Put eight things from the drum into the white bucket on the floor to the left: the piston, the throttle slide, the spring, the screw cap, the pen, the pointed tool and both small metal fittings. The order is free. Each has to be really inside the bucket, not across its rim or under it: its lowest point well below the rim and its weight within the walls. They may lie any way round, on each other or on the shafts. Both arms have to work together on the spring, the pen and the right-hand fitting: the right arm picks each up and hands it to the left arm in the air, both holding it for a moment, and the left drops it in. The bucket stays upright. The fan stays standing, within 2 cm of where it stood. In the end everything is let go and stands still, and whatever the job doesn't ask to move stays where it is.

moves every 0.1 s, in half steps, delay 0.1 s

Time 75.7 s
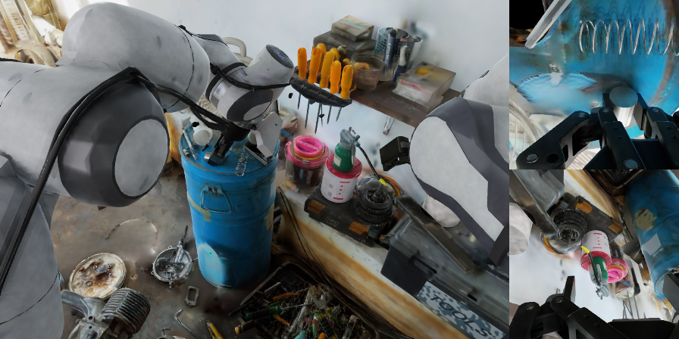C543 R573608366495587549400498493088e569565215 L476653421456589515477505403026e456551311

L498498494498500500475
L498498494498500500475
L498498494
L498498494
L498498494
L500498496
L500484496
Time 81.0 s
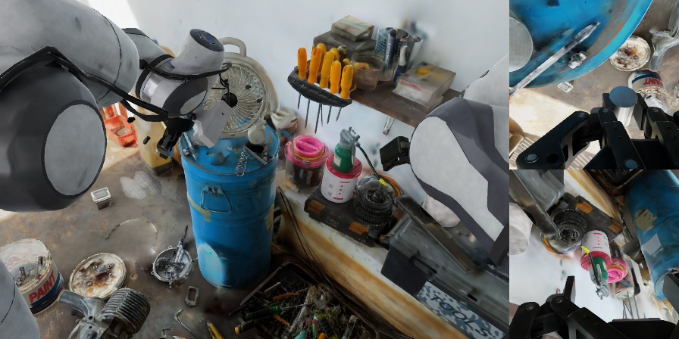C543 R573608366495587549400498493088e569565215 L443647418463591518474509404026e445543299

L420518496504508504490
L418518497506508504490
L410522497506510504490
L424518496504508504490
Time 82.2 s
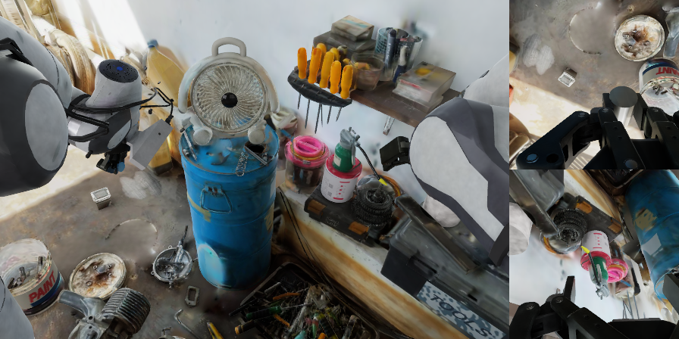C543 R573608366495587549400498493088e569565215 L408659415470591528467518407026e437542297

L426534502502508502490
L426540506502508500490
L416548509502510500490
L430544508502506500490
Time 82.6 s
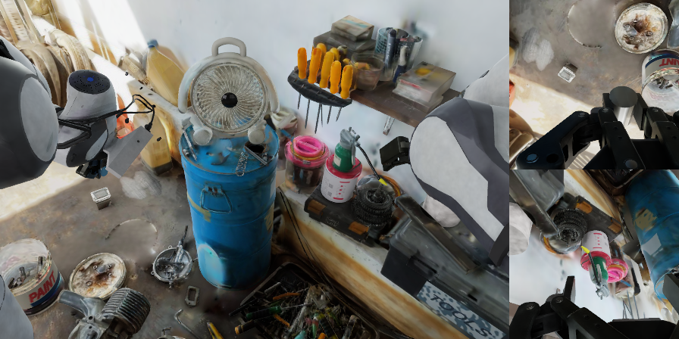C543 R573608366495587549400498493088e569565215 L397663414472591531464520409026e434543299

L428546508502506498490
L428548508502506496490
L420552508502508496490
L434546508500506498490
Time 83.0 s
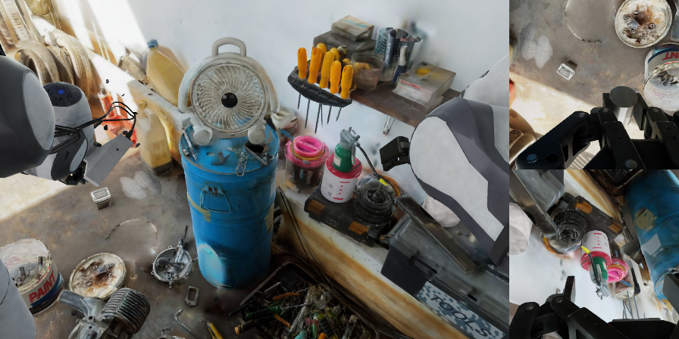C543 R573608366495587549400498493088e569565215 L385667413475591534462523410026e430545302

L434550508500506498490
L435552512502508498490
L427554512504508496490
L437548514502506498490
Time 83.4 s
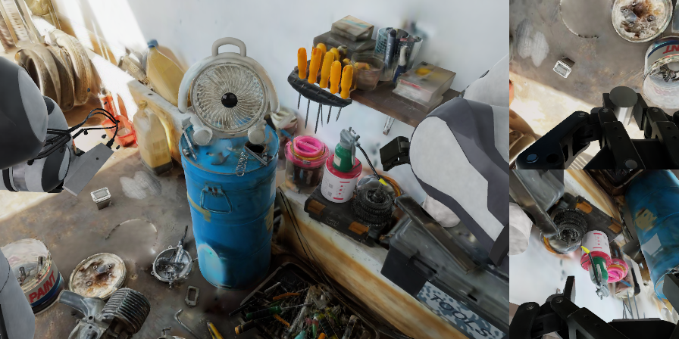C543 R573608366495587549400498493088e569565215 L377672412477591536460525412026e426547305

L433552516502506498490
L431554520502506496490
L425560520502508496490
L437552522502506496490
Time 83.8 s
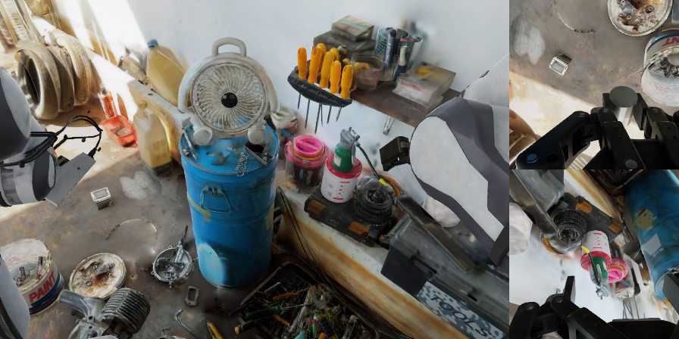C543 R573608366495587549400498493088e569565215 L367677410479590537458526413026e419550308

L433558520502506496490
L433562522504506496490
L427566520504508494490
L439560521504506494490
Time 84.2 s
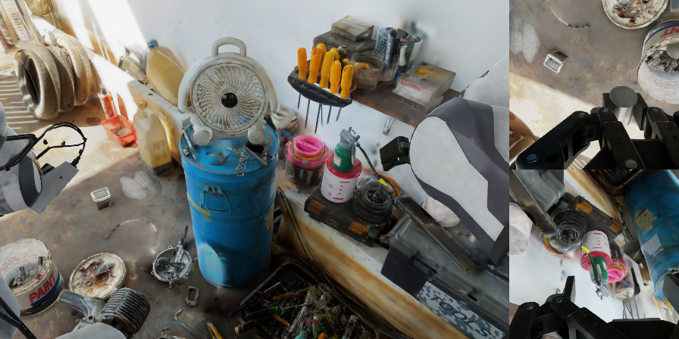C543 R573608366495587549400498493088e569565215 L356683409482590539456528415026e410555309

L437564522504504494490
L437570522504504494490
L433576522504506494490
L447566521504504496490
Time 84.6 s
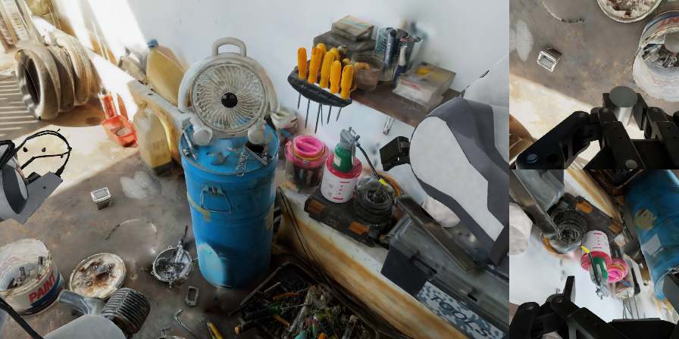C543 R573608366495587549400498493088e569565215 L347690408484590540455529416026e400560310

L445572519504504496490
L447578519504504496490
L443586517504506494490
L453574519504504496490
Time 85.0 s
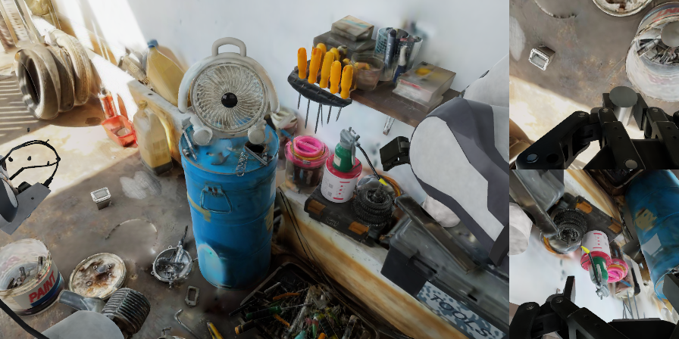C543 R573608366495587549400498493088e569565215 L339698407486590541454531417026e391567310

L449580517504502496490
L449586517
L445592517
L457580518
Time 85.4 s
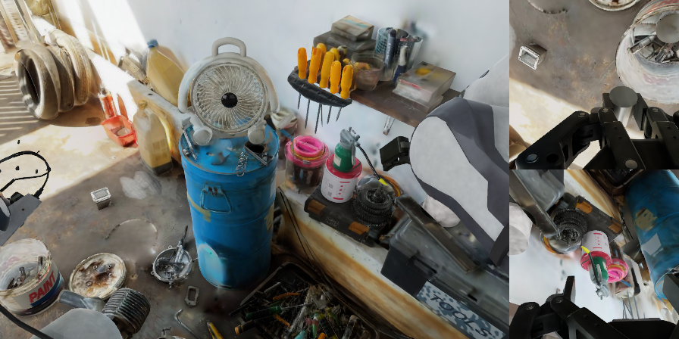C543 R573608366495587549400498493088e569565215 L331707405487590542455532417026e384575310

L455586517
L455590515
L449598513
L459586514
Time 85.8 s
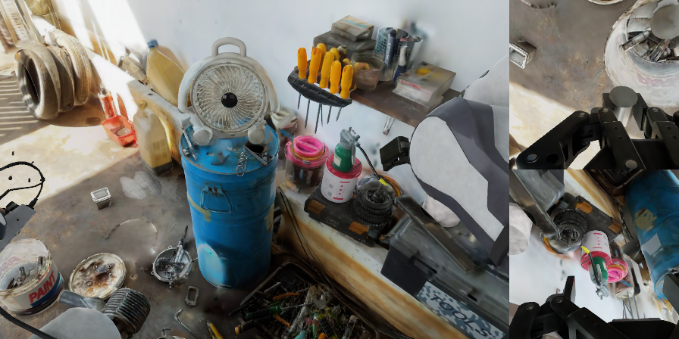C543 R573608366495587549400498493088e569565215 L324717405487590542455532417026e379584311

L461594514
L463600514
L463608514
L471594514
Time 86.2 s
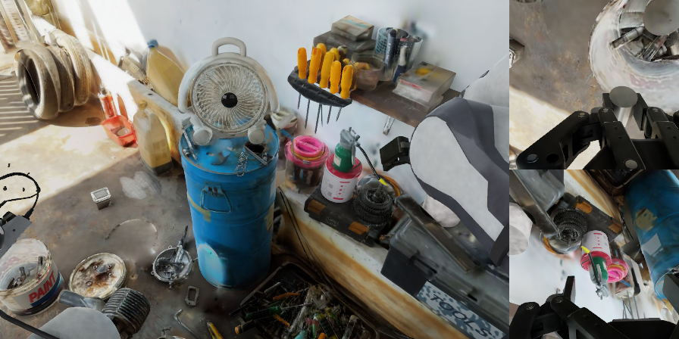C543 R573608366495587549400498493088e569565215 L319727404487590542455533417026e375594312

L479602513
L487608513
L491618515
L493602514
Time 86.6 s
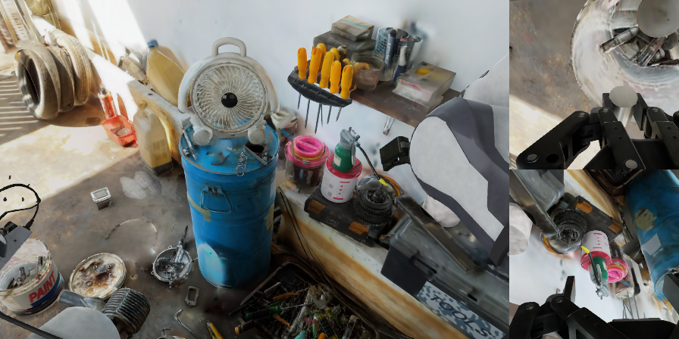C543 R573608366495587549400498493088e569565215 L316740404488590543456533417026e372606313

L495608514
L499608516500506504490
L501610516500506504490
L503592518500506504490
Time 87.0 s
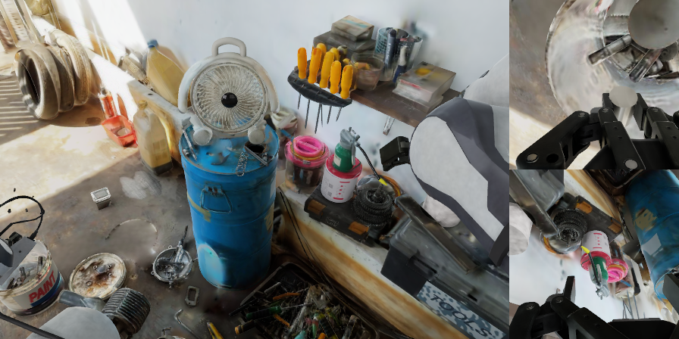C543 R573608366495587549400498493088e569565215 L315750403488590543456534417026e371615313

L503586518
L503576518
L505570518
L507566516
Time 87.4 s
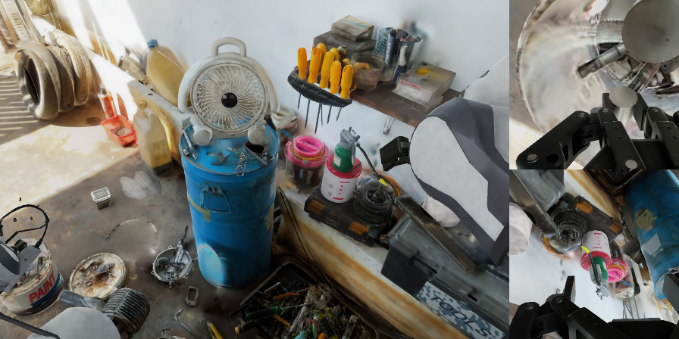C543 R573608366495587549400498493088e569565215 L314758404487589543455534417026e371623314

L509558514
L509554512
L511550511
L511550511
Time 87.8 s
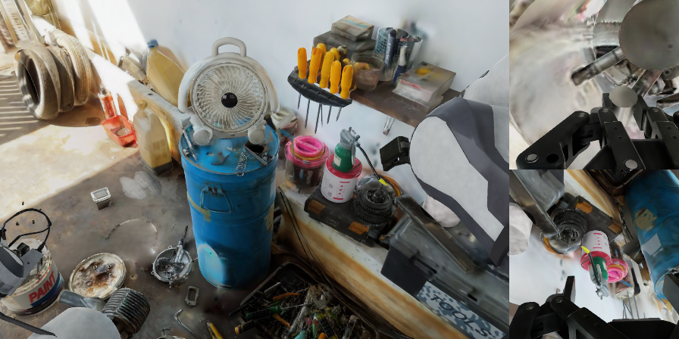C543 R573608366495587549400498493088e569565215 L314762404487589544455534417026e372628314

L513550509
L513552509496506500490
L515548509496506500490
L515542509496506500490
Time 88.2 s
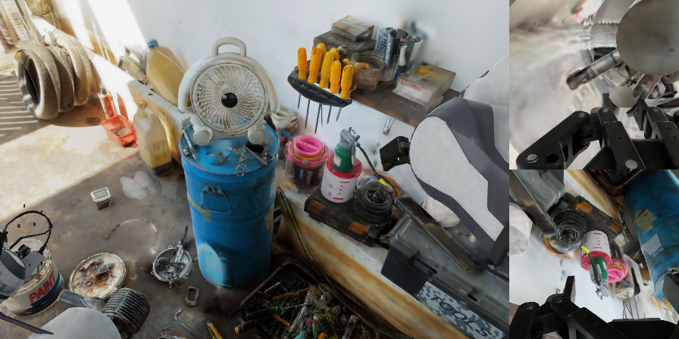C543 R573608366495587549400498493088e569565215 L314764404487589544455534417026e373631314

L515536509496506500490
L514534507496506500490
L514532505496506500490
L514532505496506498490
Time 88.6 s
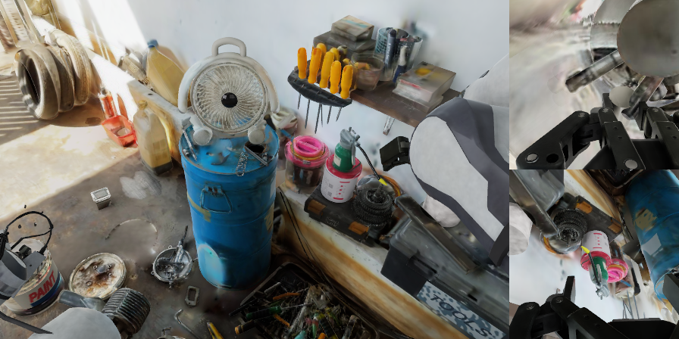C543 R573608366495587549400498493088e569565215 L314765405486589544455534417026e373632315

L516532505496506498490
L516532505496506498490
L516532505496506500490
L516532505496506500490
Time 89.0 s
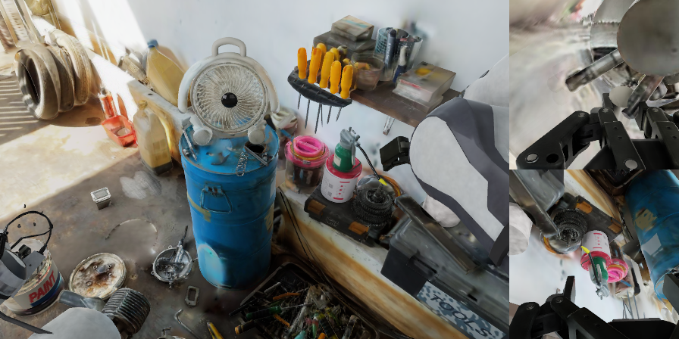C543 R573608366495587549400498493088e569565215 L314765405487589544455534417026e373633315

L516532505496506500490
L516532505496506500490
L516532505496506500490
L514530503
L508522504
L502512502
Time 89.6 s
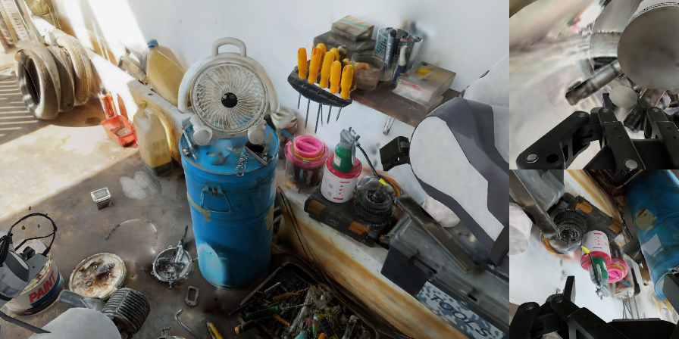C543 R573608366495587549400498493088e569565215 L316769405488589543453533418026e374635315

hold
L496498500
hold
hold
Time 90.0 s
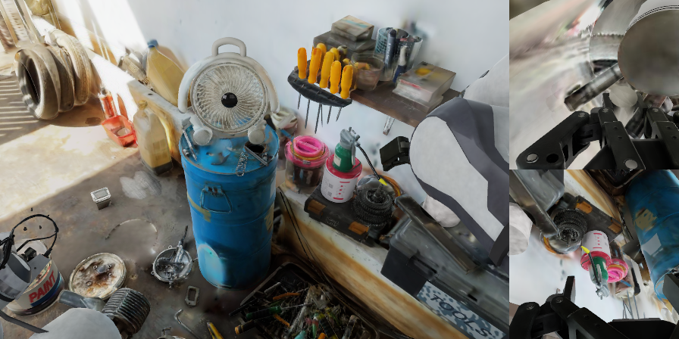C543 R573608366495587549400498493088e569565215 L315769406487589543452533418026e374636315

hold
hold
hold
hold
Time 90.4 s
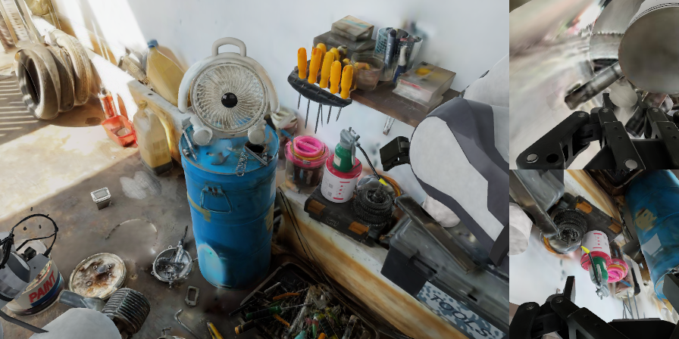C543 R573608366495587549400498493088e569565215 L315769406488589543453533418026e374636315

hold
L500500498500500500516
L502500498500500500516
L502500500500500500516
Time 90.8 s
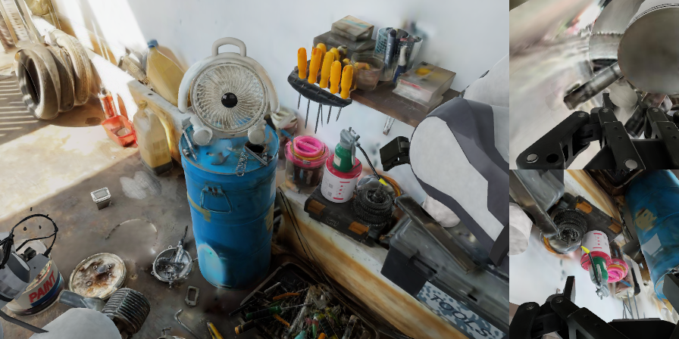C543 R573608366495587549400498493088e569565215 L315769406488590543453533418031e374636315

L502500500500500500511
L502500500
L502500498
L500500498
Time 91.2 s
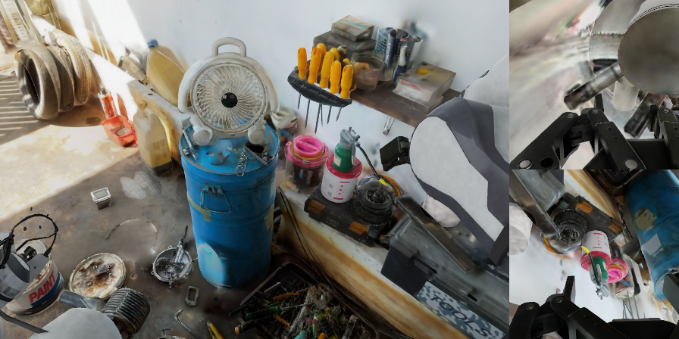C543 R573608366495587549400498493088e569565215 L315769406488590543453533418042e374635315

L500498498
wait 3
L500458498
L500416498
L502372498
L508342492
L519330483
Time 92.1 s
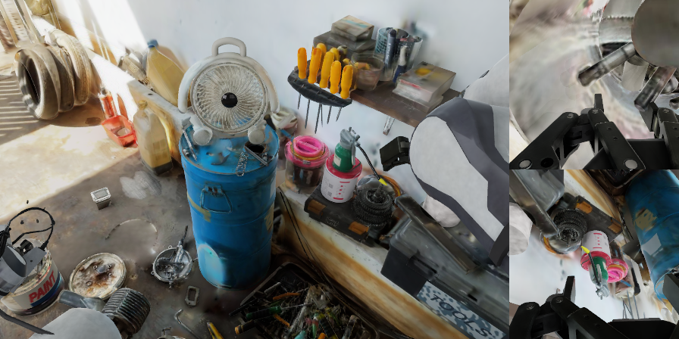C543 R573608366495587549400498493088e569565215 L313754409486589544453533418042e373623315

L531328472
L560340469496500494500
L584352467496500494500
L608364470496500494500
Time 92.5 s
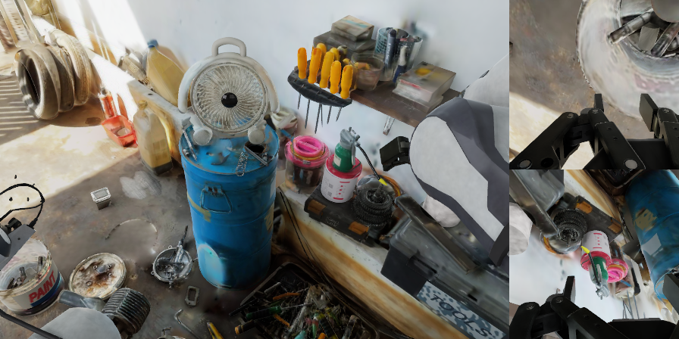C543 R573608366495587549400498493088e569565215 L317731410486589544452533419042e375601314

L621370475498498494500
L631374481498500496500
L633376483
L635378482494504500500
